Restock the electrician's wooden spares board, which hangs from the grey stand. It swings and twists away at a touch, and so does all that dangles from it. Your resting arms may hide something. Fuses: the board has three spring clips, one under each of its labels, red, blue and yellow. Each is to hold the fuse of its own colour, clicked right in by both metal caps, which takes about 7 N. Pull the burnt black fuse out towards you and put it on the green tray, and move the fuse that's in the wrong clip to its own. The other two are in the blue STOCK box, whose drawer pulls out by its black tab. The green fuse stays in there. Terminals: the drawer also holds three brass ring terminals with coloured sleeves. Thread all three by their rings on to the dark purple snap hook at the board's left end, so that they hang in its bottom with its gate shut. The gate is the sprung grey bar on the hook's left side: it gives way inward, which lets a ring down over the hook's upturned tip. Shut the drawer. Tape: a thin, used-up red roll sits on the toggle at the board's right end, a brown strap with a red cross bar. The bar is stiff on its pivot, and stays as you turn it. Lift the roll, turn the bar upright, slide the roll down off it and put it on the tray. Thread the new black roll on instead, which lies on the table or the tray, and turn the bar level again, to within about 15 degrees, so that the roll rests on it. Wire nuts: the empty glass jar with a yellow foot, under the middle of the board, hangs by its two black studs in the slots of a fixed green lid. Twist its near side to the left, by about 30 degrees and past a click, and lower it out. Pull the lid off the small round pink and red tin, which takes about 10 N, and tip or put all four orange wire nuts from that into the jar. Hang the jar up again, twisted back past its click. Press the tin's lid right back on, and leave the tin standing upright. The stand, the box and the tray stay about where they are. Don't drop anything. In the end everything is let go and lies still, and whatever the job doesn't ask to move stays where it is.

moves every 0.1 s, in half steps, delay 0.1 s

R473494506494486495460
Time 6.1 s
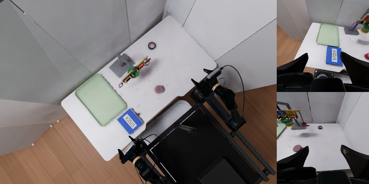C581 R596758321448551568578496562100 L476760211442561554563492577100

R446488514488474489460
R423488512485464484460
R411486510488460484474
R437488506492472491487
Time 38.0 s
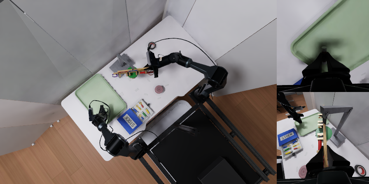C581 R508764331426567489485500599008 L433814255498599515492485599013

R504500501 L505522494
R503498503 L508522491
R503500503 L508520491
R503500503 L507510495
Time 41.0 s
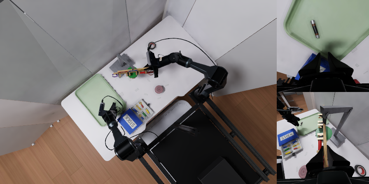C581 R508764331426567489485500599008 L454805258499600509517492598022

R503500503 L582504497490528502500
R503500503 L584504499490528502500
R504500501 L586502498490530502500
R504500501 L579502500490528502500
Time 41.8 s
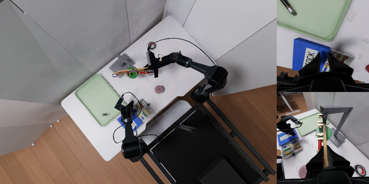C581 R508764331426567489485500599008 L482805262498600500550501586022

R503500503 L539504505496514502500
R504500501 L536504502496514502500
R504500501 L537502503495514503500
R503500503 L531502501496512502500
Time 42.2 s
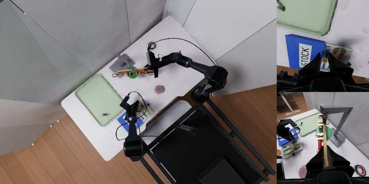C581 R508764331426567489485500599008 L488806263497600499557503582022

R503500503 L526502501496510502500
R503500503 L521504500496508502500
R504498501 L520504499496508502500
R503498503 L518502500497508500500
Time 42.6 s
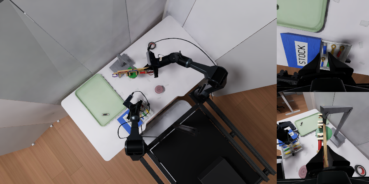C581 R508764331426567489485500599008 L492806263496600498561504579022

R503500503 L518502500497508500500
R504500501 L514502499497506500500
R503498503 L510502498
R503500503 L504502495498500499500
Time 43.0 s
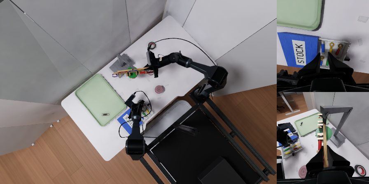C581 R508764331426567489485500599008 L494805263496600497563505577022

R503500503 L503502497
R504500501 L503502497
R503498503 L501502496
R503500503 L501502496
R503500503 L501502496
R504500501 L501502496
R503498503 L501502496
R503498503 L501502498
R504500501 L501502498
R503500503
R503498503
R504500501
R503500503
R503500503 L491520498489502509500
R504500501 L484536497479502518500
R504498501 L486530498480502517500
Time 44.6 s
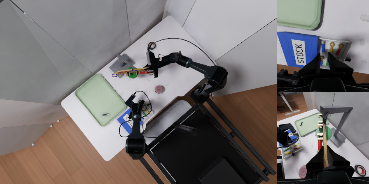C581 R508764331426567489485500599008 L493808263494599491563511577022

R503498503 L490528499489502512500
R503500503 L494526500498502506500
R503500503 L497528500
R504500501 L499526502
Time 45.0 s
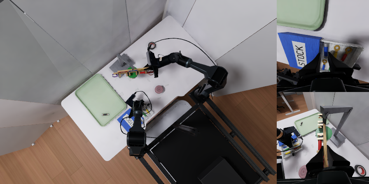C581 R508764331426567489485500599008 L492813262489598486563518576022

R503500503 L500524500
R503500503 L500522500
R503498503 L498522499
R504500501 L499510502
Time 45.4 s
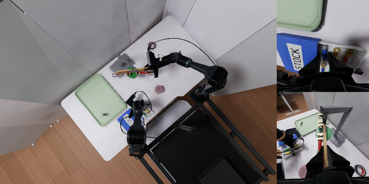C581 R508764331426566489485500599008 L492816262489598486563517576022

R504500501 L498500506503502500500
R503500503 L498498506
R503498503 L498498506
R503500503 L499498507
R504500501 L499498507
R504500501 L499498507
R503500503 L499498507
R503500503 L499498507
R504500501 L500498506
R503500503 L499500504
R503500503
R504500501
R503500503
R503500503
R503498503
R503500503 L500498503502500501479
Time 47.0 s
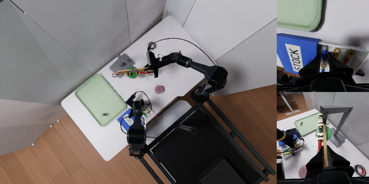C581 R508764331426566489485500599008 L492817262489599487563517576022

R504500501 L500498500500500500479
R504500501 L498498499500500500489
R503500503 L498498499500500500489
R503500503 L500498497500498500489
R504498501 L500498497
R503498503
R503500503 L505464504501498498490
R503500503 L508428509505498497490
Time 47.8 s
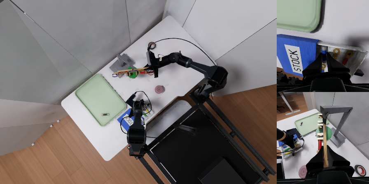C581 R508764331426566489485500599008 L492816263489599489564516576012

R503500503 L520438528519492490490
R504500501 L533464542530486484490
R503500503 L536484556537482482490
R503500503 L537488564543482482490
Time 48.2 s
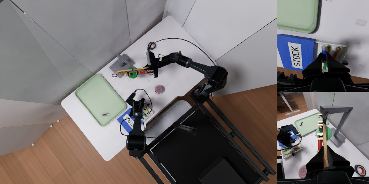C581 R508764331426566489485500599008 L495807270495600503560501580012

R504500501 L533484566543480482490
R503500503 L530478566543480482490
R503498503 L526472565544480483490
R504500501 L523466565544480483490
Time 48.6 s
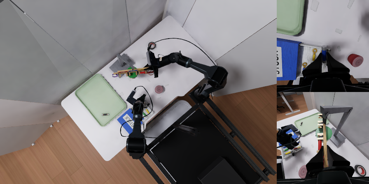C581 R508764331426566489485500599008 L500804281503596527551475582012

R503500503 L517460563544478483490
R503500503 L513454562544478483490
R504500501 L508450558543478484490
R504500501 L504448554542478486490
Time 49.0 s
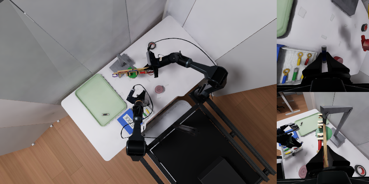C581 R508764331426566489485500599008 L501798291506586551539451578012

R503500503 L496442550542476486490
R503500503 L490436547544476486490
R504500501 L485430545544474486490
R503500503 L482428542546474487490
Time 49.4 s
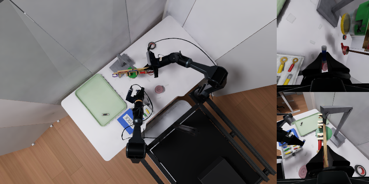C581 R508764331426566489485500599008 L499788299503571570526431568012

R503500503 L477426536545476489490
R503500503 L472424532543474490490
R503498503 L466422524543474490490
R504498501 L463422518543472490490
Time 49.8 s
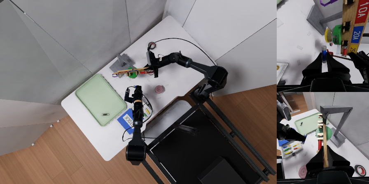C581 R508764331426566489485500599008 L495777305495552585513416552012

R504500501 L459426523543472493490
L457428531543472493490
R503500503 L470456537531480495490
R503500503 L486486541515490498490
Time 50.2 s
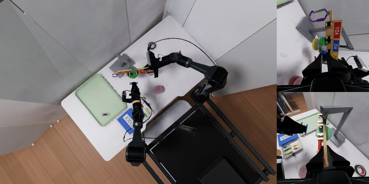C581 R508764331426566489485500599008 L488766309483532593504406533012

R504498501 L497500540507496498490
R503498503 L502502534
R503500503 L502500528
L502500525506500500490
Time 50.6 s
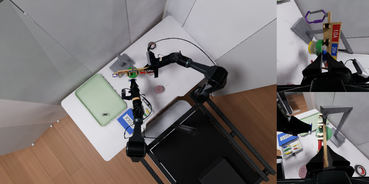C581 R508764331426566489485500599008 L488767314482531593504405532012

R504500501 L503500524
R503500503 L503498521
R503500503 L499496513
R504500501 L496496505502498501490
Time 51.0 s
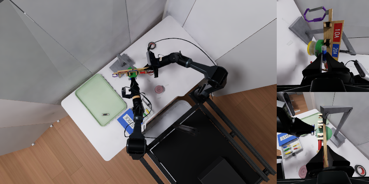C581 R508764331426566489485500599008 L488768316482530594503405531012

R503498503 L497496503
R503500503 L497496503
R503500503 L497496503
R504500501 L499494504
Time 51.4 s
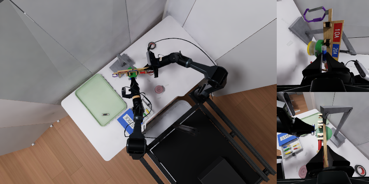C581 R508764331426566489485500599008 L488768316482530594504405531012

R504500501 L499494504
R503500503 L499496504
R503500503 L499496504
R503500503 L499494504
R504500501 L499494504
R504500501 L499494504
R503500503 L499494504
R503500503 L499494504
R503500503 L499496504
R504500501 L500496503
R504500501
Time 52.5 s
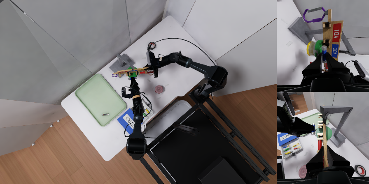C581 R508764331426566489485500599008 L488768317481529594504405531012

R503498503
R503500503 L509502511498502499490
L517504517497504497490
R503500503 L520508520494506498490
R503500503 L519512514493506496490
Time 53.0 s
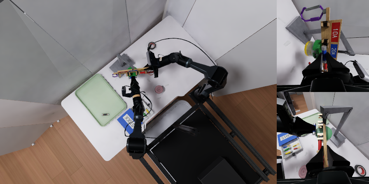C581 R508764331426566489485500599008 L488767318482529594504405530012

R504500501 L511512512493504499490
L504510511494504500490
R503500503 L501510511
L499510513
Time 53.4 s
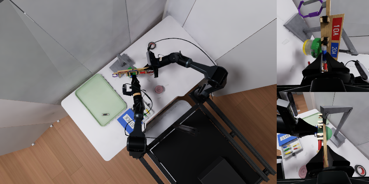C581 R508764331426566489485500599008 L490767321484531594504405532012

R503498503 L500506506
L500502500500500497490
L498502496
L498502496
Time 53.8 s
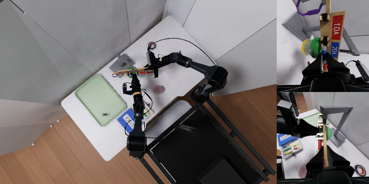C581 R508764331426566489485500599008 L490768322484531594503405532012

hold
hold
hold
L500502497
